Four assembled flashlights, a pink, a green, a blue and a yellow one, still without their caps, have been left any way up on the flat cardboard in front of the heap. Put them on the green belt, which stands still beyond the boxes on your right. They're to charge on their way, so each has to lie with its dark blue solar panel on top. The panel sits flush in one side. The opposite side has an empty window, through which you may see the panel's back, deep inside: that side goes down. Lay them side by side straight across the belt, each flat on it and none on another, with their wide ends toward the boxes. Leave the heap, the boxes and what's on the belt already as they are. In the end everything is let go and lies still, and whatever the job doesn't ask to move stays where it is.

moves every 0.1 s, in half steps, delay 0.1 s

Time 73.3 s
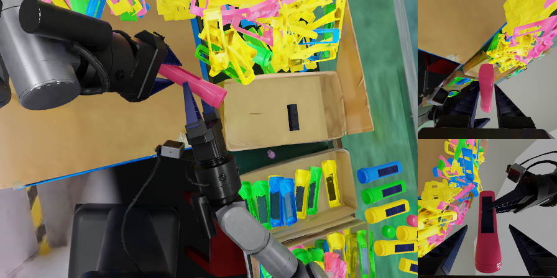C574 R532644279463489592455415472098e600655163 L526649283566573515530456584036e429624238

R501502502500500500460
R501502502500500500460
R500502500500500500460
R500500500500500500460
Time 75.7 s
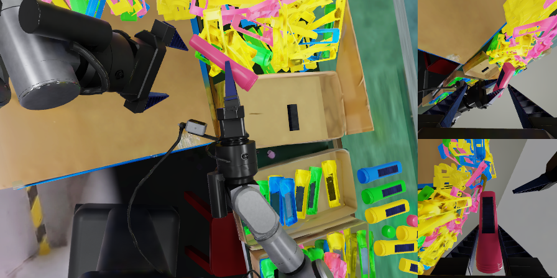C574 R559650293485494599465407489042e602654167 L526649283566573515530455584098e429624238

R842516563495578557490e514486538
R714504527499550535490e510490522
R731500498507556542490e511488524
R809512462517578572490e513486532
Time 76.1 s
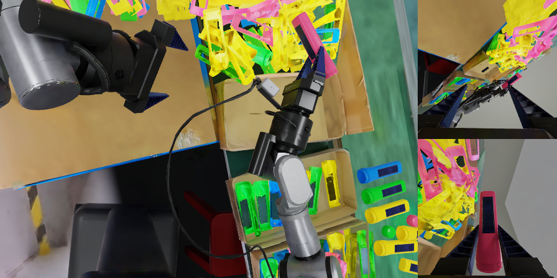C574 R613653304529500596497400501042e605652173 L526649283566573515530455584098e429624238

R738502461512560546490e510488522
R715510430520558551490e510486520
R759542378536580579490e512482528
R694524398524562551490e510486520
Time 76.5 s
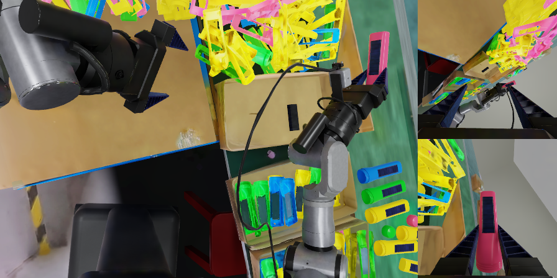C574 R665657292568512572538410479042e606649178 L526649283566573515530455584098e429624238

R645540393531558552490e510486520
R651580354547578576490e511482526
R646602320552592585490e513478525
R580606352552580579490e510480522
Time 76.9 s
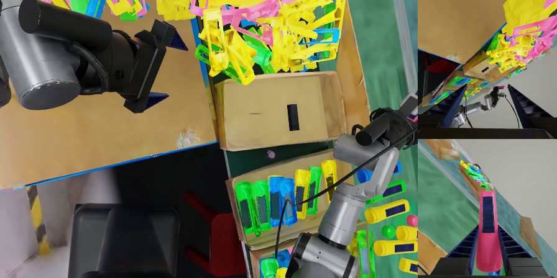C574 R699670265585536537552446433042e609646183 L526649283566573515530455584098e429624238

R533604383548568570490e509482516
R504588416540556557490e508486512
R490566447528542544490e505488511
R491538473517524526490e505492509
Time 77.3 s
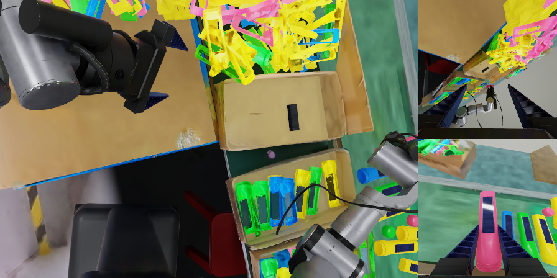C574 R705689244573567516528493404042e610643186 L526649283566573515530455584098e429624238

R497514490506510509490e501496504
R499504498
R500500500
hold
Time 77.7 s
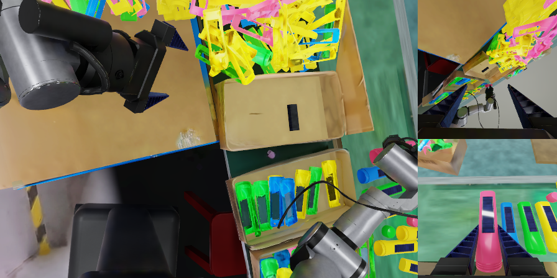C574 R704692242569571515521500402042e611642187 L526649283566573515530455584098e429624238

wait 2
R499512498
R499524498
R498534499
R496536499
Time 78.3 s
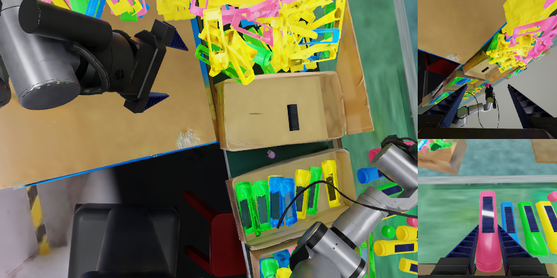C574 R704695241569571514521500402042e610642187 L526649283566573515530455584098e429624238

R496526501
R496526501
R498528501
R496534501
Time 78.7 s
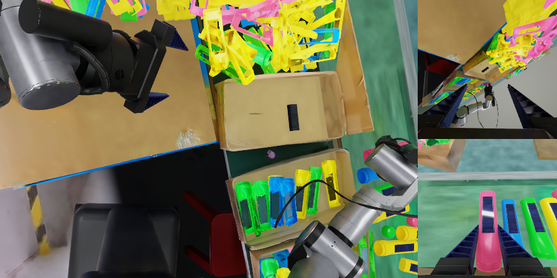C574 R704700241569571514521500402042e610643188 L526649283566573515530455584098e429624238

R496534501
R496526501
R496522501
R497518503
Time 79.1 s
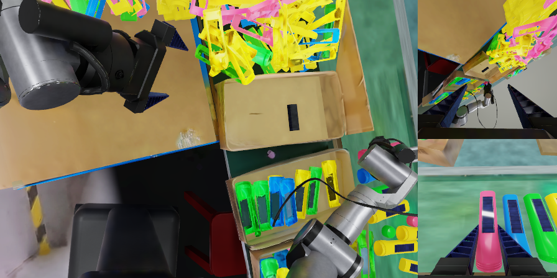C574 R704705241569571514521499402042e609643189 L526649283566573515530455584098e429624238

R496516501501500502516
R496510501501500502516
R499504502502500499513
hold
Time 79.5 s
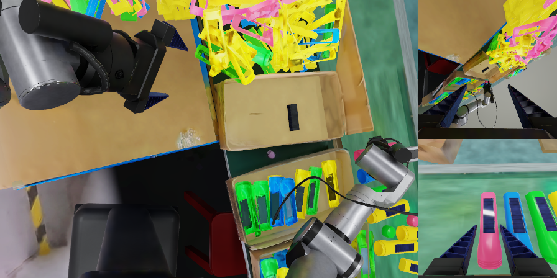C574 R704707241569571514521500402057e609643189 L526649283566573515530455584098e429624238

R498492501
R498480499
R500470500
R502470499
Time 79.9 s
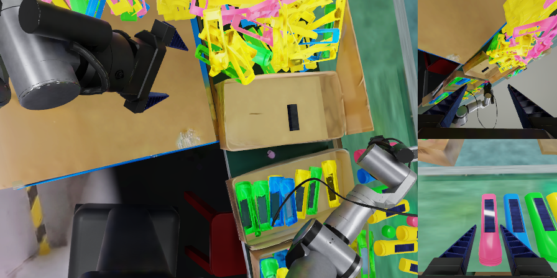C574 R703704241569571515521500402057e609643189 L526649283566573515530455584098e429624238

R502476499
R502476499500500500515
R501472498500500500515
R504466499500500500509
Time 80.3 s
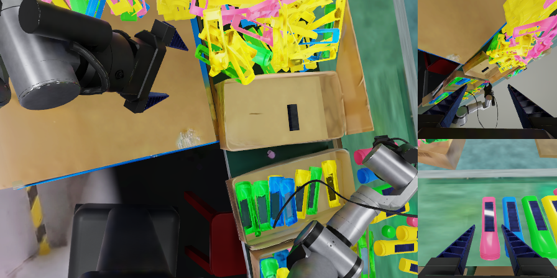C574 R703700241569571515521500402067e609643188 L526649283566573515530455584098e429624238

R502468499
R502468499
R502472501
R504484499
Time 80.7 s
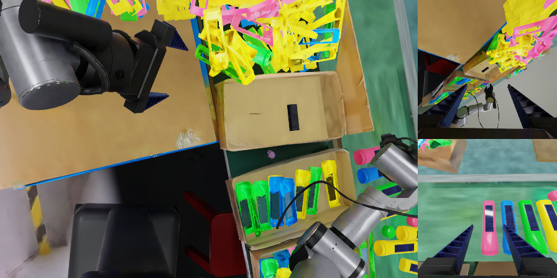C574 R703694241568571514521499402072e610642187 L526649283566573515530455584098e429624238

R502494499
hold
hold
hold
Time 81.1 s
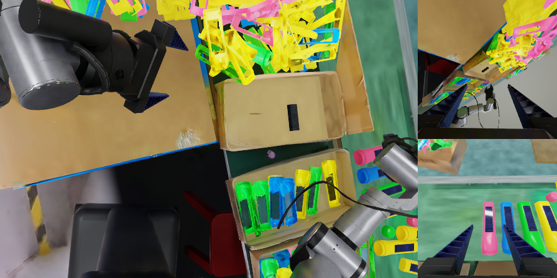C574 R703692241569571514521499402072e611642187 L526649283566573515530455584098e429624238

hold
hold
hold
hold
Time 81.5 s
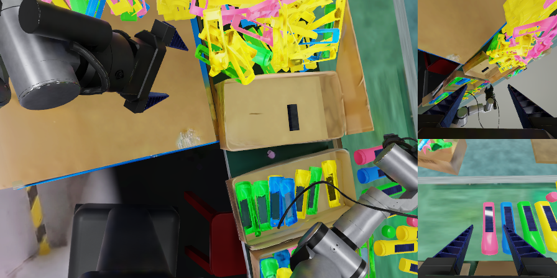C574 R703692241569571515521500402072e611642187 L526649283566573515530455584098e429624238

hold
hold
hold
hold
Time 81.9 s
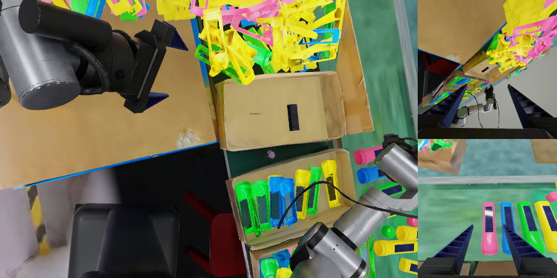C574 R704692241569571515521500402072e611642187 L526649283566573515530455584098e429624238

hold
hold
hold
hold
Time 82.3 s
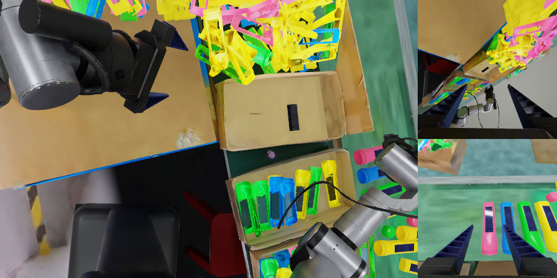C574 R704692241569571515521500402072e611642187 L526649283566573515530455584098e429624238

done
